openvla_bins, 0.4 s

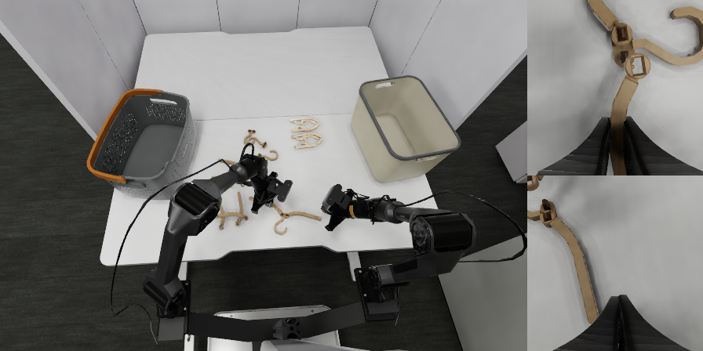R 213 116 1008, -50 10 86, 56 -72 41, 0. L 20 98 1036, 21 58 79, -44 77 -46, 10. Camera 993, 0 -48 -88

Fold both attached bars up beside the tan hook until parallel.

128 128 128 128 128 128 0 135 131 133 130 129 134 0
